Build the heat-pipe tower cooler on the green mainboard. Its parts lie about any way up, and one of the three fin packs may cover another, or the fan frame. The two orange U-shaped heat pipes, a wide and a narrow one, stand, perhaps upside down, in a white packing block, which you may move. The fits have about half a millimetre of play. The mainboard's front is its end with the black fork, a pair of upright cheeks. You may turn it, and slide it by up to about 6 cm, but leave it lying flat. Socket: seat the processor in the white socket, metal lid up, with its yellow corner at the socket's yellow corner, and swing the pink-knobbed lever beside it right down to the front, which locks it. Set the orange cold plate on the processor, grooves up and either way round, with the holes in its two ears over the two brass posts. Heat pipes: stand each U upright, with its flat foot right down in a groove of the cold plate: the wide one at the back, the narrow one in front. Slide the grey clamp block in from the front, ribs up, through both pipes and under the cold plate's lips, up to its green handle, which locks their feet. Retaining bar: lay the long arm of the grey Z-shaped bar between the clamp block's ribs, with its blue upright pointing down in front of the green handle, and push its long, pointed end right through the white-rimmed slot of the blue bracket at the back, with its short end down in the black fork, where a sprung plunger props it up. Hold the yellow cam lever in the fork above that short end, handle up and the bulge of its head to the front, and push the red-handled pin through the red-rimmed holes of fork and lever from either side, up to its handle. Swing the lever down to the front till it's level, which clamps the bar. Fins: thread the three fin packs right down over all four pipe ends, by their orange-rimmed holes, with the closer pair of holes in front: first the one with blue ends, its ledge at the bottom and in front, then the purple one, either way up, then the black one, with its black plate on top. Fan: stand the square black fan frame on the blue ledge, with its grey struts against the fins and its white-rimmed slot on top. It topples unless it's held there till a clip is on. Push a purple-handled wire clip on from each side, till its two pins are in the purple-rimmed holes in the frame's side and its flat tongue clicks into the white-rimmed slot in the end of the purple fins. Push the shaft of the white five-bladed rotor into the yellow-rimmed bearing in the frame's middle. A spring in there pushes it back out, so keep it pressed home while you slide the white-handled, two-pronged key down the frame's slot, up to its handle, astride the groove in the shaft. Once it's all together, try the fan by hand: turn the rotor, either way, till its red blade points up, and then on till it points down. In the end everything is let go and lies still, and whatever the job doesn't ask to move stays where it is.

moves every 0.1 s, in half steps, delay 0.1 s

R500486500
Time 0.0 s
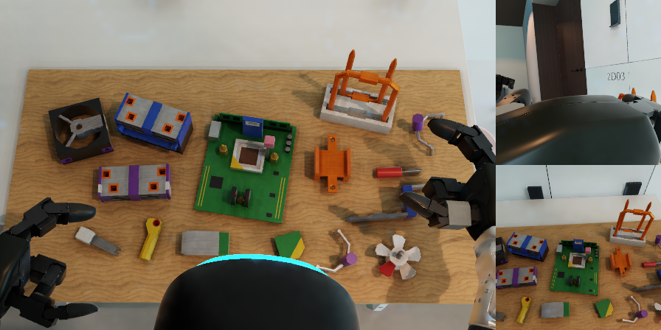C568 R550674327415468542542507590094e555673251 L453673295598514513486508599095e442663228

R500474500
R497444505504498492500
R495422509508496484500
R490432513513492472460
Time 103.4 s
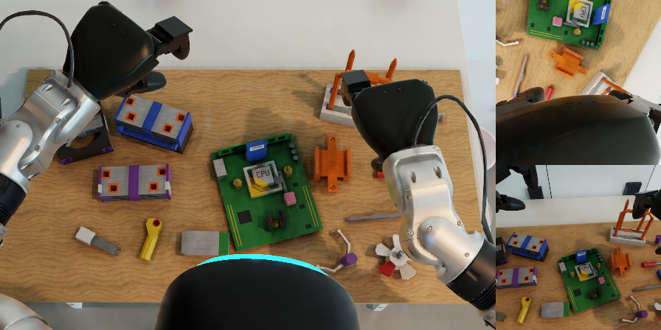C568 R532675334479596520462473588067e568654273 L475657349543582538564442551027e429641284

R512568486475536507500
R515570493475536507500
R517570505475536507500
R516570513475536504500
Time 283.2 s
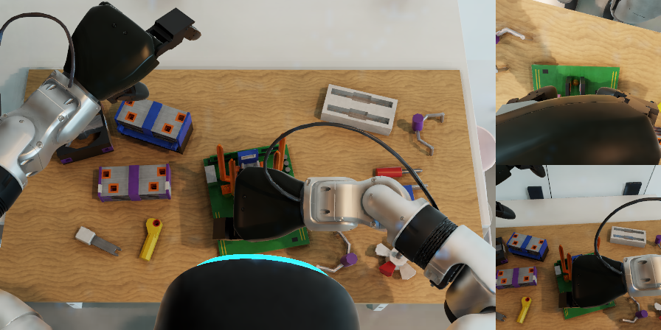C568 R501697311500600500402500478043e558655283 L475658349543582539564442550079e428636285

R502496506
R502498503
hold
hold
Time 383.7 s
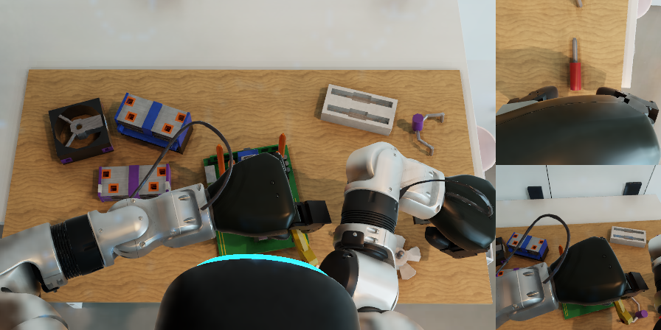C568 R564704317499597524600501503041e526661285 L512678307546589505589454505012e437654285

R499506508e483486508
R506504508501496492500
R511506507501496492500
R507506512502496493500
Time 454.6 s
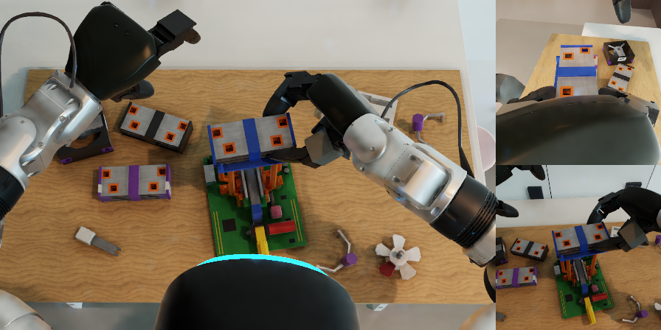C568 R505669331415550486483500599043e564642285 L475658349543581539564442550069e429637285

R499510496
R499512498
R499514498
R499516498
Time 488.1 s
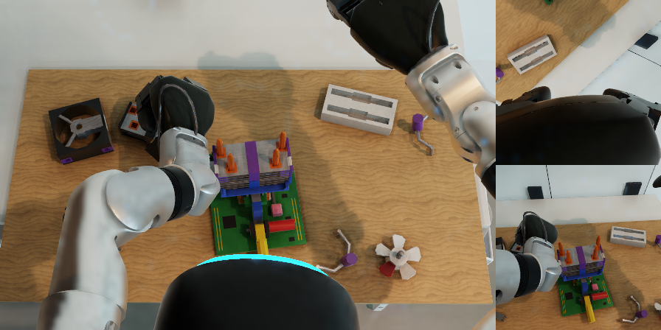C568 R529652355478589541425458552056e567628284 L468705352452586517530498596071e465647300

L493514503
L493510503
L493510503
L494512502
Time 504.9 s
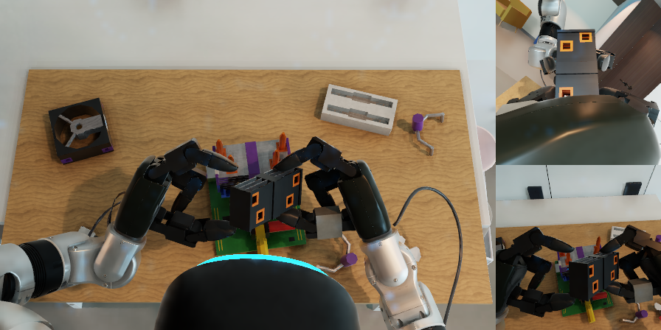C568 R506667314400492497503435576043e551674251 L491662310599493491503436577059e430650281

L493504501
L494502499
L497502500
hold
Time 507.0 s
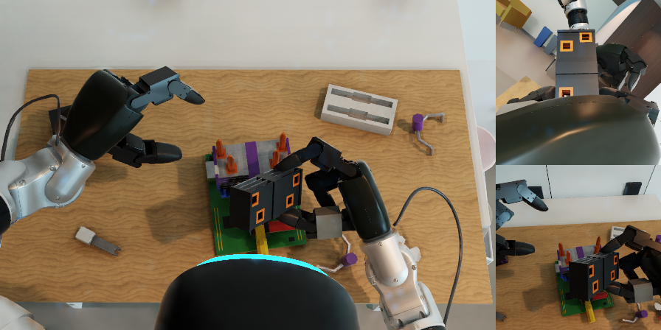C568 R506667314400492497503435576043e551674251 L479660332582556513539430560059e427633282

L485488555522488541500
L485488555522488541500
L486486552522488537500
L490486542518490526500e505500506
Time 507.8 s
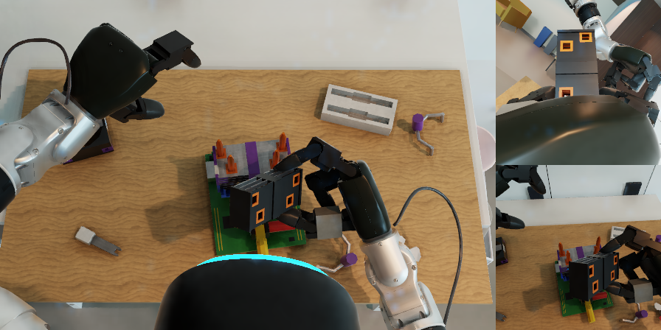C568 R506667314400492497503435576043e551674251 L476660344554579530560439552059e428630285

L497482525513496513500
L497482522510496510500
L497484522510496510500
L496484524510496510500
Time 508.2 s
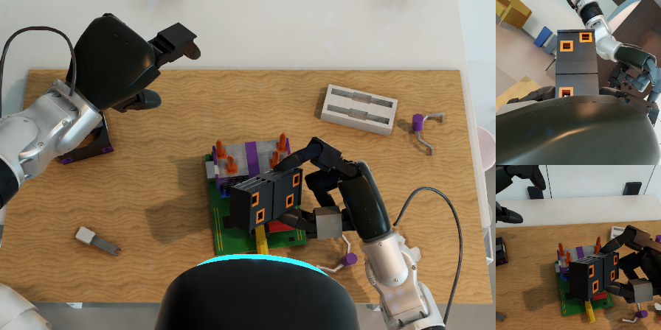C568 R506667314400492497503435576043e551674251 L476660347547582534564442551059e429629286

L498484520511496507500
L498486514508498504500
L499486508
L501486507
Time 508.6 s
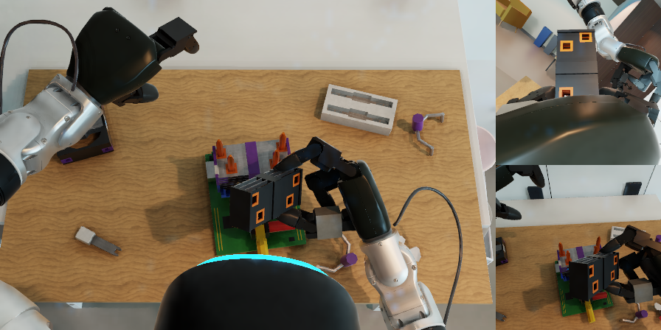C568 R506667314400492497503435576043e551674251 L475659348543582537565443550059e429629287

L501486507
L499486508
L501488507
L501490504
L502494503
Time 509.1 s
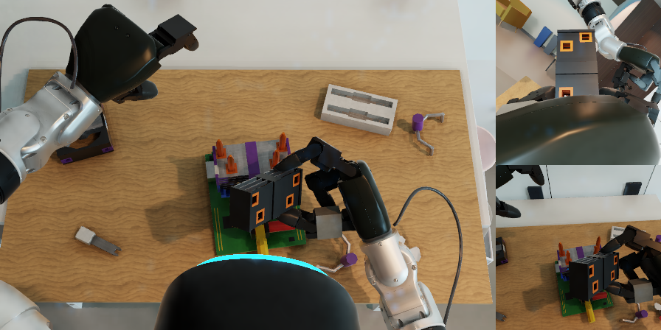C568 R506667314400492497503435576043e551674251 L475658349543582538565442550059e429629287

L501496502
hold
hold
hold
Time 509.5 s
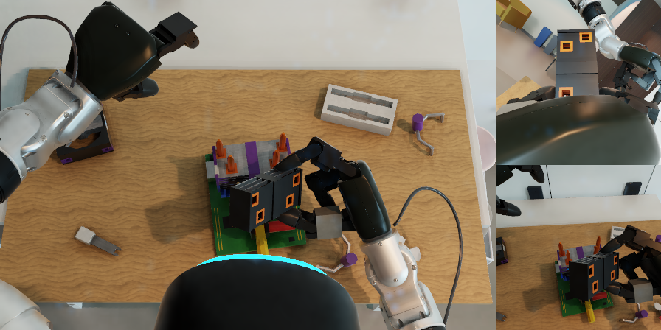C568 R506667314400492497503435576043e553674250 L475658349543581539565442549060e430629287

hold
R501470482492504486490
R500440464482506474490
R499420460478508466490
R497420467477508465490
R498446481474510464490
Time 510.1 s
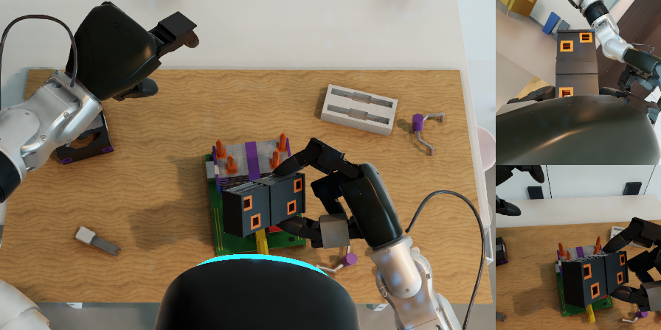C568 R506657309400507500495442581043e557671248 L475658349543581539565442549060e430629287

R501468494471510464490
R502492512470512462490
R506506523469514461490
R502512529467512462490e531410616
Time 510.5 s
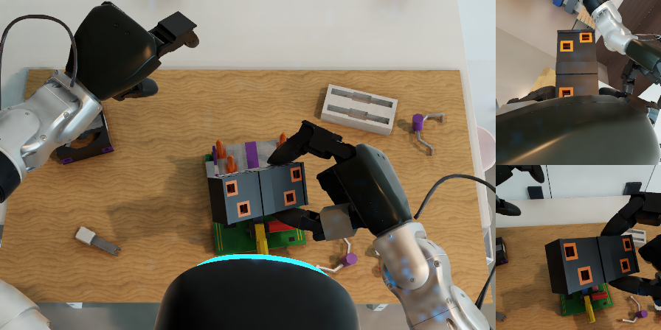C568 R506650310405533503488456589043e563663264 L475658349543581539565442549060e430629287

R498516530464510462490
R502522547466512463490
R510530561466516461490
R512542570466516461490
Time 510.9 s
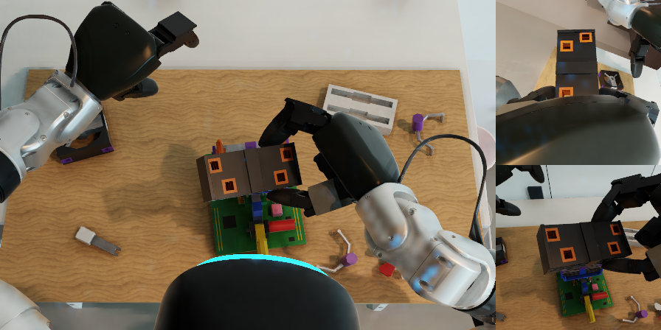C568 R504651315414551499482473595043e564651280 L475658349543581539565442549060e430629287

R511550571470516462490e482434545
R512540554480514475490
R511538545485512481490
R507534541489508486490
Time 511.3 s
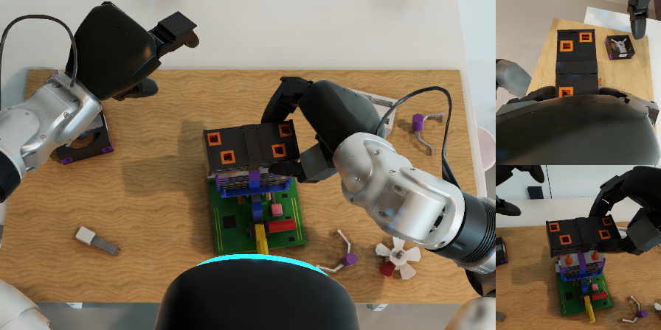C568 R504660324427567493484493598043e560642288 L475658349543581539565442549060e430629287

R507526543493508485490
R507520541496508488490
R505512535497508490490
R505506532499508493490
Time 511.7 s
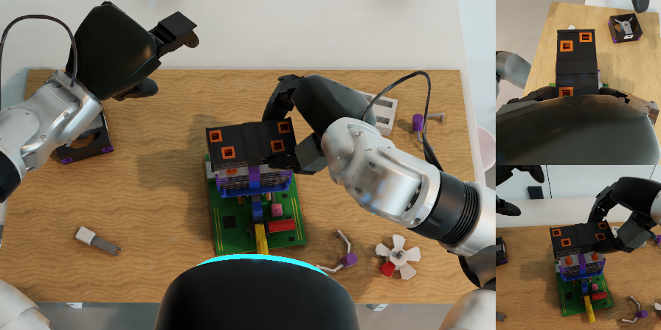C568 R505666328433573489485501599043e558640290 L475658349543581539565442549060e430629287

R504498527502506496490
R505498522504506499490e500484503
R505498519506504501490e501486502
R501502514
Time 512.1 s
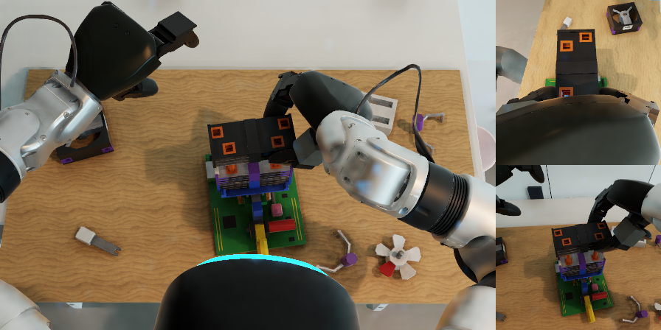C568 R505668330434575489486503599043e557639291 L475658349543581539565442549060e430629287

R502502516506504501490
R505500516506506501490
R505494516506506501490
R504488517506506501490
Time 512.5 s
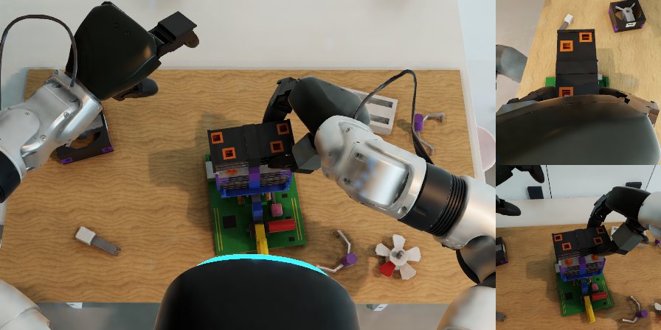C568 R505671330435575488486503599043e557639291 L475658349543581539565442549060e430629287

R504486517506504501490
R504486517506504501490
R504484517506504501490
R504486515506504501490
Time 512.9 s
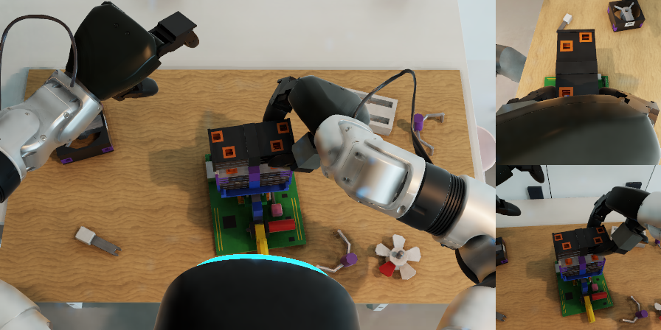C568 R505670331435575489487503599043e557639291 L475658349543581539565442549060e430629287

R502490509
R501494504
R501496502
hold
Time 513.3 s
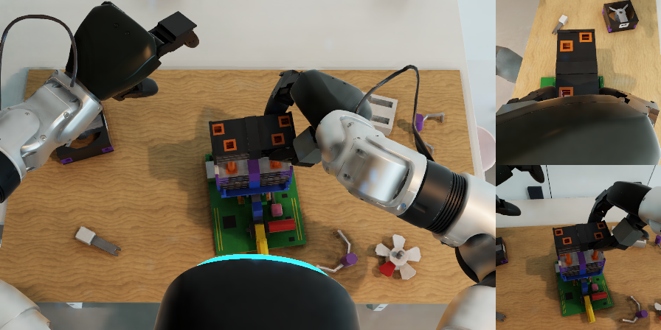C568 R505669332434575491488501599043e557639291 L475658349543581539565442549060e430629287

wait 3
R500504500
R500506497503500500490
R500510497
R500512497
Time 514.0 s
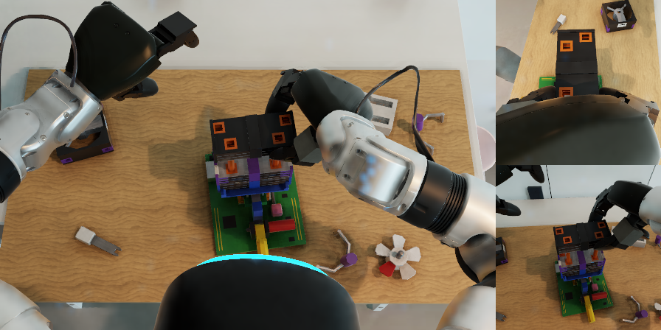C568 R505670332434575492488500599043e557639291 L475658349543581539565442549060e430629287

R502512499
R502514499
R502516499
R502514499
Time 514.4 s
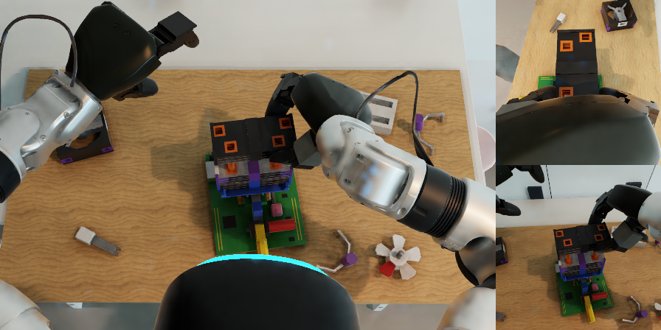C568 R505671332434575493488499599043e557640291 L475658349543581539565442549060e430629287

R502512499
R500508497
R502508499
R500508497
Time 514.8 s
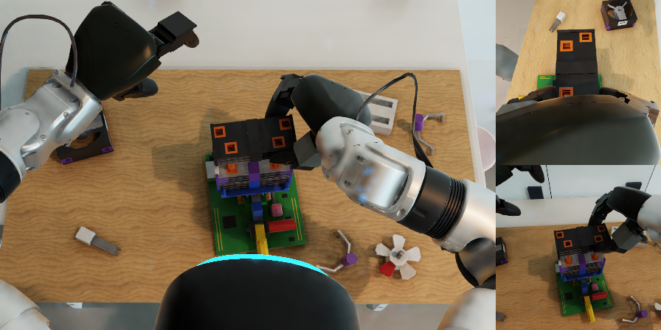C568 R505671332434575493488499599043e557640290 L475658349543581539565442549060e430629287

R500506497
R500504500
hold
hold
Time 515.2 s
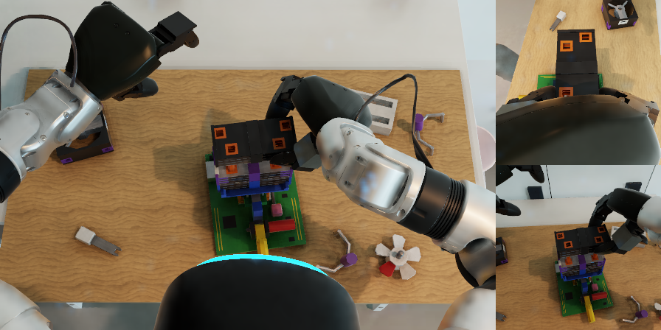C568 R506672332434575493488499599043e557641290 L475658349543581539565442549060e430629287

hold
hold
R499506498
R499512498
R500512500
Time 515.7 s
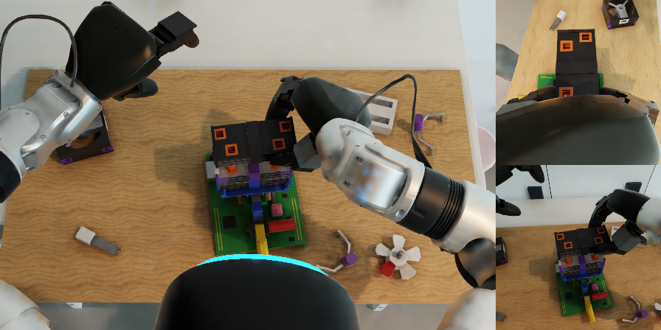C568 R505673331434575492488500599043e557641290 L475658349543581539565442549060e430629287

R501512502
R501514502
R501514502
R501514502
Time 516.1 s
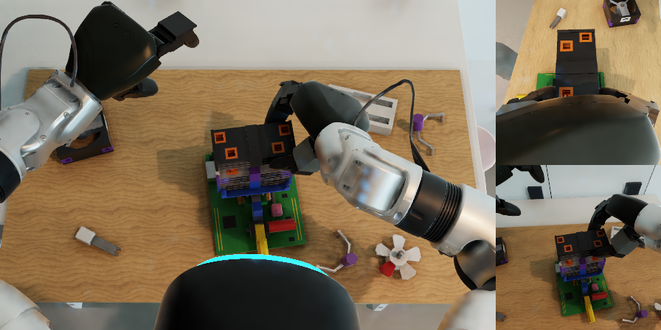C568 R505675332434575492488500599043e557642290 L475658349543581539565442549060e430629287

R501514502
R501512502
R500512500
R500514500
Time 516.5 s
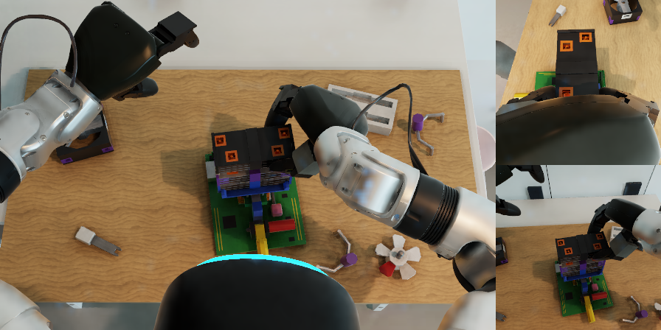C568 R505678332434575492488500599043e557643289 L475658349543581539565442549060e430629287

R501512502
R501512502
R501514502
R503514500
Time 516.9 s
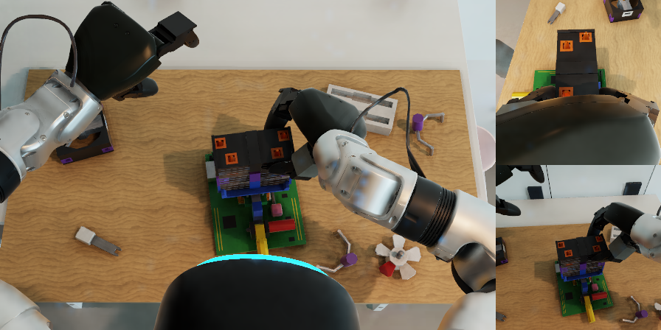C568 R505680332434575492488500599043e557644289 L475658349543581539565442549060e430629287

R501508502
hold
hold
hold
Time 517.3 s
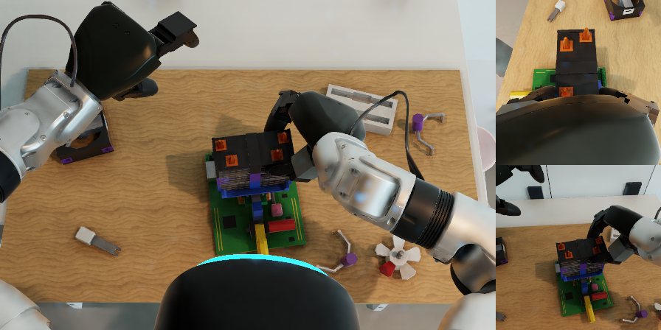C568 R505681332434575492488500599043e557645289 L475658349543581539565442549060e430629287

hold
R502500499502500499523
R502502499500500500523
R502502499500500500519
R502500499500500500512
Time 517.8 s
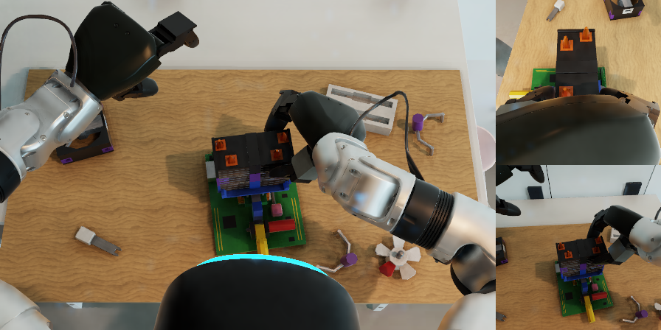C568 R505681332434575493488499599051e557645289 L475658349543581539565442549060e430629287

R506494501500500500509
R511488501500500500507
R517480502500500500506
R520470502500498500505
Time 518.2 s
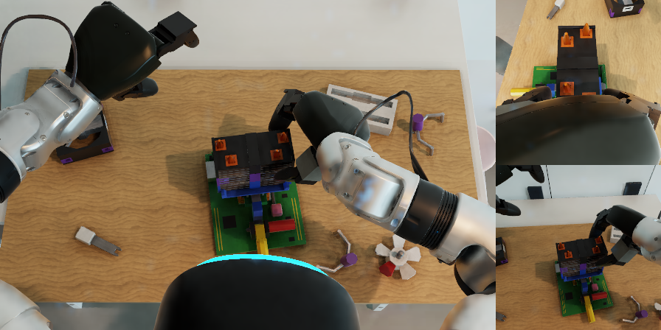C568 R508680332435575493489499599055e558644288 L475658349543581539565442549060e430629287

R522466503498498501505
R521466501
R510478500
R500486500
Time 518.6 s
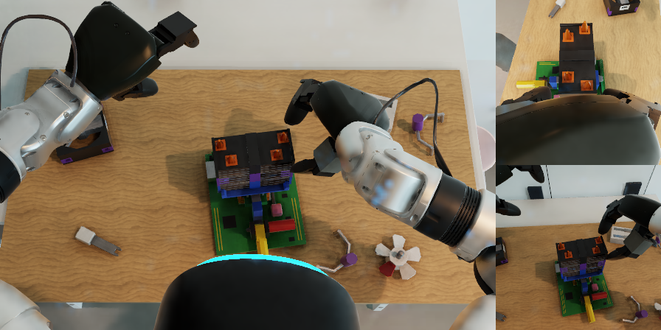C568 R512676332435576493488500599055e561641288 L475658349543581539565442549060e430629287

R496492501
R498494501
R498494501
R498494501
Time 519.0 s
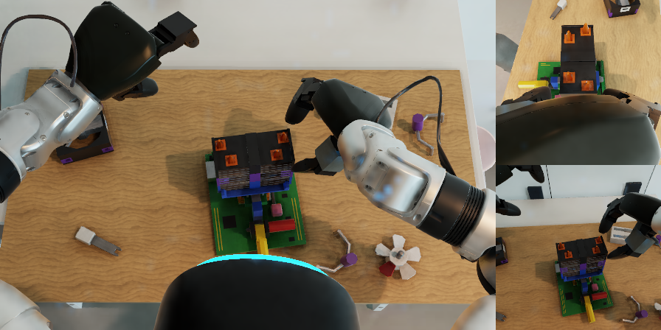C568 R512675332435575492488500599055e561640287 L475658349543581539565442549060e430629287

R498496501
hold
hold
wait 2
L482518499492486499528
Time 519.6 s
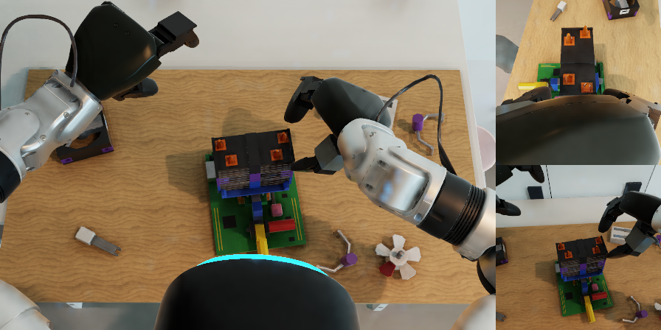C568 R511675332434575492488500599055e561640288 L475658349543581539565442549060e429629286

L462534500482472497528
L450546499475462494522
L448550498473462496514
L446552500473462496510
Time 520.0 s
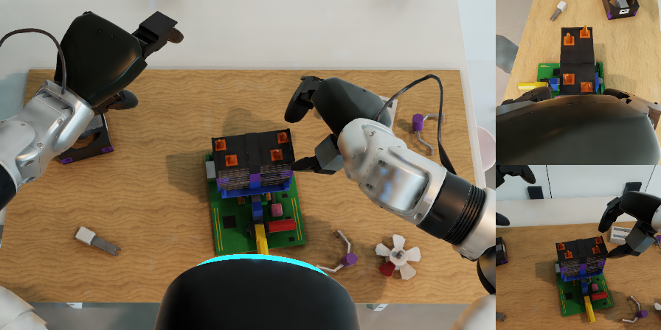C568 R511675333434575492488500599055e561640288 L468663350538585537553447566081e428629285

L443554499473462496507
L442554498473460496506
L442554498475460497505
L440554499475460497500
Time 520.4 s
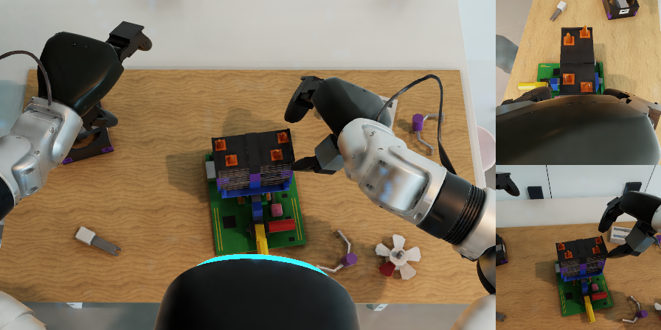C568 R511675333434575492488500599055e561640288 L459672350532589533534457583084e427631284

L442554498473460498500
L442556498472460497500
L441556496472460497500
L441556496475460497500
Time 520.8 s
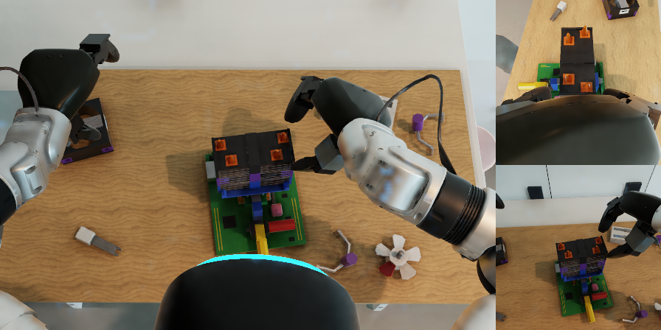C568 R511675333434575492488500599055e561640288 L450679350528592526516468594084e428633284

L439554497475460497500
L439552497475460497500
L442548498476462499500
L456536497482474499500
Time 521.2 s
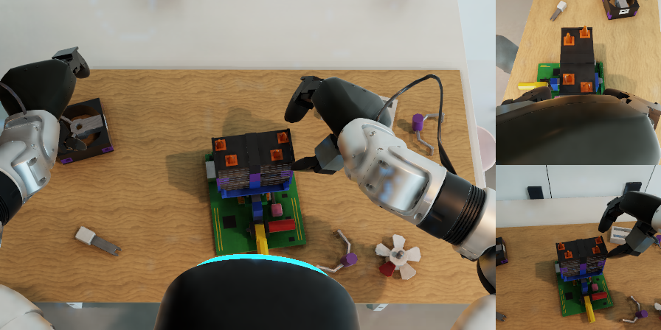C568 R511675333434575492488500599055e561640288 L440689350525595518490484598085e430637286

L463532496484478500500
L468532495487480500500
L471532495487482500500
L471528495488484502500
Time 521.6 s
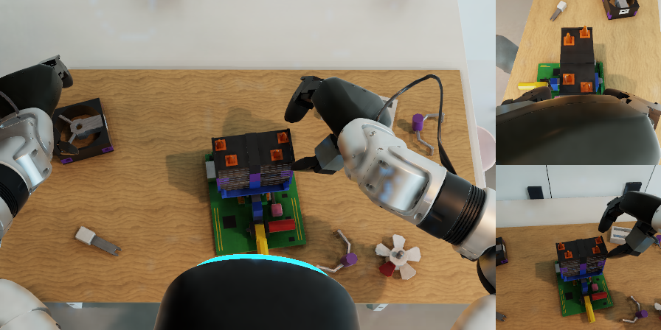C568 R511675333434575492488500599055e561640288 L436694351525596513478492597085e432639288

L473524496491486502500
L482518494493490501500
L488516494494494502500
L493518495
